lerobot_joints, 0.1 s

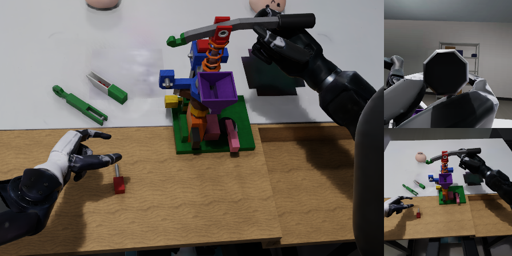R joints -52 -30 40 4 77 2 -5, 518 -19 353, -8 90 42, 100 7 6, 9, tips -3 100 166, -3 129 181, -16 93 120, -33 96 122, -55 97 120. L joints -59 74 -87 -30 -82 6 43, 412 212 139, 18 -91 -37, 89 31 -33, 48, tips -1 104 160, -1 174 167, 8 104 106, 27 105 107, 46 109 110. Camera 3 195 849, 53 -16 -83, -9 -99 13
{"right_j1.pos": -52.2, "right_j2.pos": -30.3, "right_j3.pos": 40.1, "right_j4.pos": 3.6, "right_j5.pos": 76.6, "right_j6.pos": 1.8, "right_j7.pos": -5.5, "right_grip.pos": 10, "right_thumb_x.pos": -3.5, "right_thumb_y.pos": 99.7, "right_thumb_z.pos": 166.2, "right_index_x.pos": -3.4, "right_index_y.pos": 129.4, "right_index_z.pos": 181.5, "right_middle_x.pos": -15.5, "right_middle_y.pos": 93.1, "right_middle_z.pos": 120.0, "right_ring_x.pos": -33.3, "right_ring_y.pos": 95.6, "right_ring_z.pos": 122.2, "right_little_x.pos": -54.8, "right_little_y.pos": 96.7, "right_little_z.pos": 119.6, "left_j1.pos": -59.2, "left_j2.pos": 74.2, "left_j3.pos": -87.0, "left_j4.pos": -30.4, "left_j5.pos": -82.3, "left_j6.pos": 5.8, "left_j7.pos": 43.1, "left_grip.pos": 53, "left_thumb_x.pos": -0.8, "left_thumb_y.pos": 103.8, "left_thumb_z.pos": 160.0, "left_index_x.pos": -1.1, "left_index_y.pos": 174.3, "left_index_z.pos": 166.8, "left_middle_x.pos": 8.4, "left_middle_y.pos": 103.7, "left_middle_z.pos": 106.2, "left_ring_x.pos": 27.1, "left_ring_y.pos": 104.8, "left_ring_z.pos": 106.9, "left_little_x.pos": 45.7, "left_little_y.pos": 109.1, "left_little_z.pos": 109.5}

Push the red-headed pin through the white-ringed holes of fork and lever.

{"right_j1.pos": -52.2, "right_j2.pos": -30.3, "right_j3.pos": 40.1, "right_j4.pos": 3.6, "right_j5.pos": 76.6, "right_j6.pos": 1.8, "right_j7.pos": -5.5, "right_grip.pos": 0, "right_thumb_x.pos": -3.4, "right_thumb_y.pos": 99.6, "right_thumb_z.pos": 166.3, "right_index_x.pos": -3.4, "right_index_y.pos": 129.4, "right_index_z.pos": 181.5, "right_middle_x.pos": -15.5, "right_middle_y.pos": 93.1, "right_middle_z.pos": 120.0, "right_ring_x.pos": -33.3, "right_ring_y.pos": 95.6, "right_ring_z.pos": 122.2, "right_little_x.pos": -54.8, "right_little_y.pos": 96.7, "right_little_z.pos": 119.6, "left_j1.pos": -57.8, "left_j2.pos": 74.2, "left_j3.pos": -89.2, "left_j4.pos": -29.1, "left_j5.pos": -71.1, "left_j6.pos": 5.9, "left_j7.pos": 41.7, "left_grip.pos": 50, "left_thumb_x.pos": -0.7, "left_thumb_y.pos": 104.2, "left_thumb_z.pos": 159.9, "left_index_x.pos": -1.0, "left_index_y.pos": 173.4, "left_index_z.pos": 167.0, "left_middle_x.pos": 8.4, "left_middle_y.pos": 103.7, "left_middle_z.pos": 106.2, "left_ring_x.pos": 27.1, "left_ring_y.pos": 104.8, "left_ring_z.pos": 106.9, "left_little_x.pos": 45.7, "left_little_y.pos": 109.1, "left_little_z.pos": 109.5}
